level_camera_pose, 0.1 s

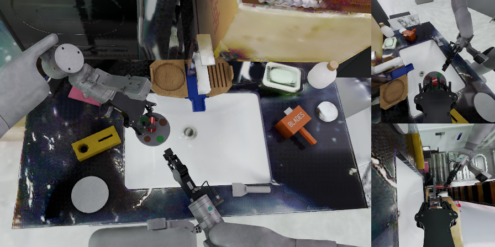R 56 790 199, -55 1 84, 2 -100 2, 30. L 4 732 274, 75 62 -25, -32 1 -95, 16. Camera 1012, 12 93 35, 99 -13 0
R514698300445501584502400502030 L501683319575562475468501405016

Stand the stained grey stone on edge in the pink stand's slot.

R513698299445500584500400500030 L501683319574562476468501405000
